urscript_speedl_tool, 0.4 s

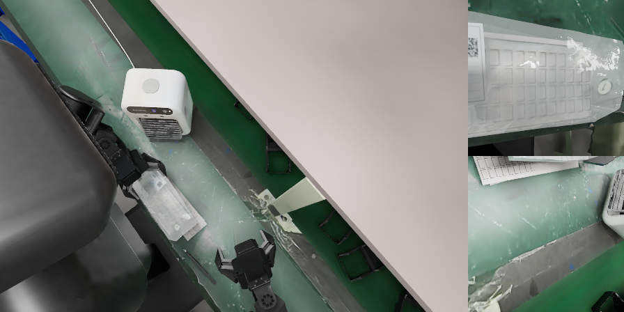R 14 724 -22, -27 71 65, 93 2 37, 107. L -243 793 121, 39 79 -47, -77 0 -64, 91. Camera 841, 0 96 26, 100 0 0

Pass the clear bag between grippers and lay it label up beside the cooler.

speedl(in_tool([-0.043, 0.101, -0.031, -0.33, -0.02, 0.35]), a=5) # right
rq_move(0) # right
speedl(in_tool([-0.121, 0.037, -0.069, -0.03, 0.00, 0.02]), a=5) # left
rq_move(54) # left
